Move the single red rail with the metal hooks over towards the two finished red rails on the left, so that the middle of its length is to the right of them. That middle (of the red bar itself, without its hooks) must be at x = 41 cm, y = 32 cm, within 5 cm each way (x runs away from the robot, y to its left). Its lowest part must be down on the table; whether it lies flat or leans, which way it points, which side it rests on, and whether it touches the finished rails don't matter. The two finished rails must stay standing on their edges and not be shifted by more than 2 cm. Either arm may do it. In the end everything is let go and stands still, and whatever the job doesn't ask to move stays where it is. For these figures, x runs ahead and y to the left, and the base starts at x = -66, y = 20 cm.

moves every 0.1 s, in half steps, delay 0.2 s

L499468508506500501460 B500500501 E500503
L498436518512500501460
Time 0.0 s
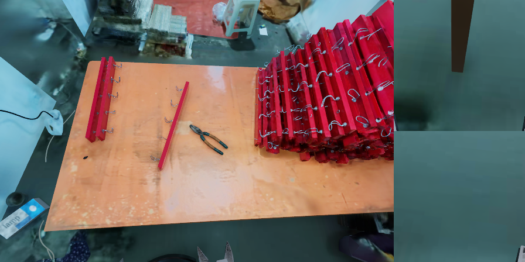C566 R538713207494586551599499514119e542609088 L428713195498586550599496511119e427609075 E500533

L497404524518498504460
L499382528522498504481
L499372528524498505492
L495372528523498507500
L497372528524498505500
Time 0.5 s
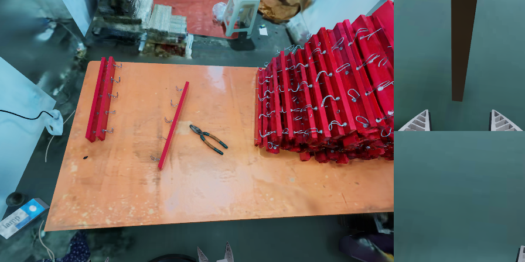C566 R538713207494586551599499514119e542609088 L427694201496579561599496511056e428608069 E500533

L497372530524498505500
L494374534522498504500
L494372538522498504500
L492380557517498506500
L490390575514498504500
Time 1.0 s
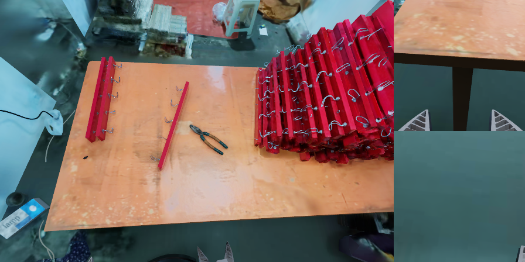C566 R538713207494586551599499514119e542609088 L427661210492564577599498512056e430607063 E500533

L489412603506498503500
L486432623498498502500
L487456637490498499500
L482470643486498498500
L482478641486498498500
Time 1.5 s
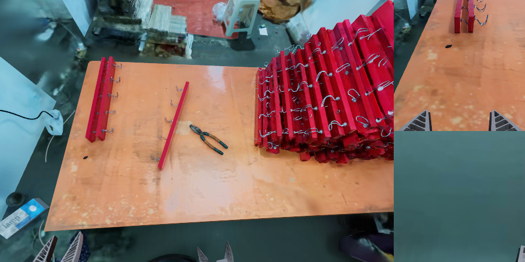C566 R538713207494586551599499514119e542609088 L425638233490560580599499513056e429609090 E500533

L485480637486498498500
L490484608486498498500
L497484584490500499500
L507488545494502497500
L500488516e512486521
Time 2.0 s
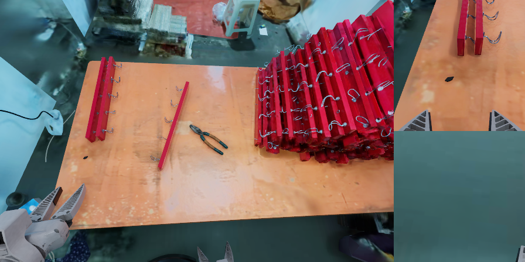C566 R538713207494586551599499514119e542609088 L421636263489569571599500515056e429598127 E500533

Le511496505
L508502501
hold
hold
B504500495
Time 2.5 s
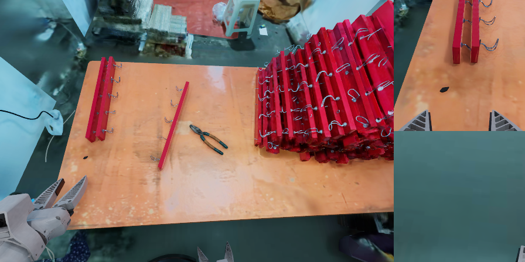C566 R538713207494586551599499514119e542609088 L421635267490570570599500515056e430594134 E500533

B508501489
B512501484
B516501482
B518501481
B518502481
B519502481
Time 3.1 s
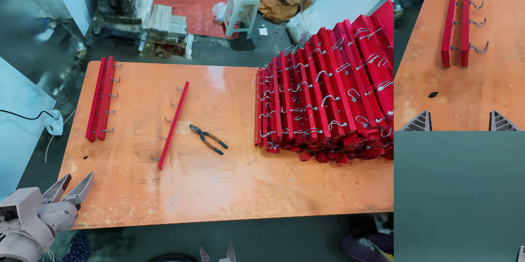C566 R541713208495586551599499511119e541609089 L426635271492570571599500512056e431594137 E500533

B518502481
B518502480
B518502480
B519502481
B519502481
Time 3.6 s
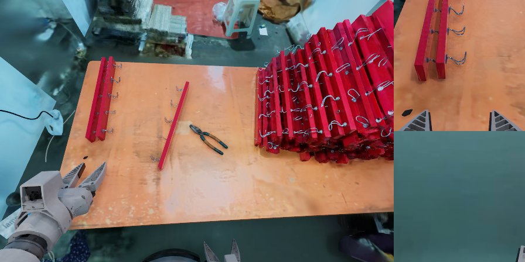C566 R546713211497586551600499507119e541609092 L433635279495570571600500508056e433594145 E500533

B519502481
B519502481
B518502481
B518502481
B518502481
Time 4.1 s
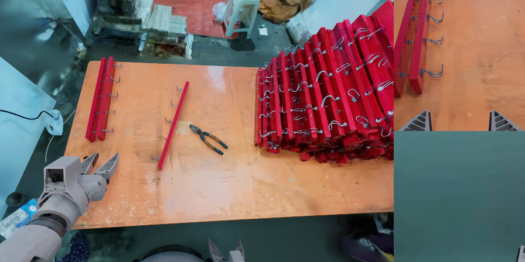C566 R551713214500586551600499501119e540609095 L442635287499570571600500502056e435594154 E500533

B518501480
B519501481
B519501481
B519500481
B519500481
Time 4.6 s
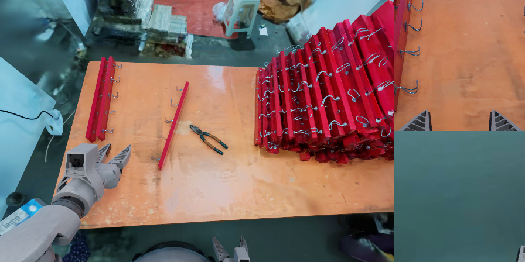C566 R556713216503586551600499496119e539609098 L450635295502570571600500497056e437594162 E500533

B519500480
B519500481
B519500481
B519499481
B519499481
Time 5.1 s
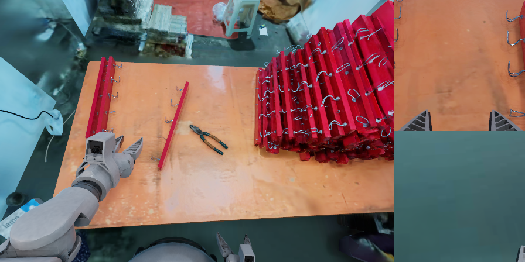C566 R561713218505586551600499491119e538609101 L459635302505570571600500493056e439594170 E500533

B519499480
B519499480
B519500480
B519500481
B519500481
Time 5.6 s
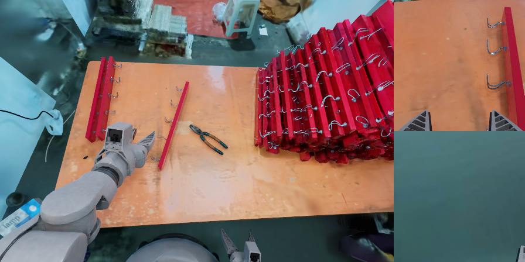C566 R566713220508586551599499487119e538609104 L469635309509570571599500488056e442594178 E500533

B519500481
B519499481
B519499481
B519499481
B519500481
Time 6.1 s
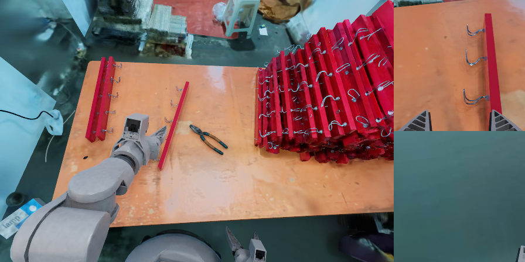C566 R571713222510586550598499482119e537609107 L479635315512570570599500483056e446594185 E500533

B519500481
B519500481
B514500486
B510499492
B506499496
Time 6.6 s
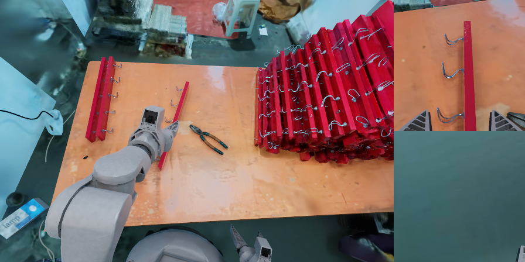C566 R577713223512586550597499477119e537609110 L489635321516570569598500478056e449594192 E500533

hold
hold
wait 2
L500530500
L502560501
L504572499
